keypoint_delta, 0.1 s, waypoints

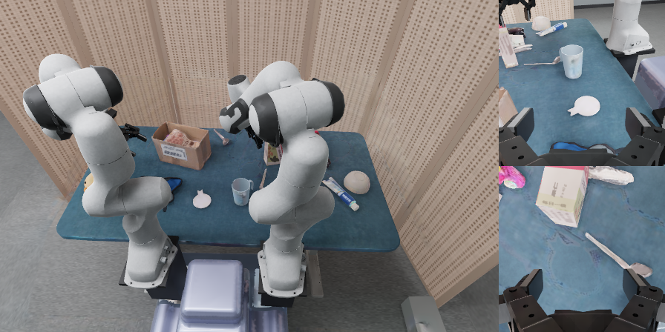R 24 859 976, 21 97 11, 45 0 -89, 75. L -443 804 876, 86 45 -22, -25 0 -97, 85. Camera 1066, 0 72 69, 100 0 0

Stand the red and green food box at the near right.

R542502540525497496503495496 L500500500499500496501500504
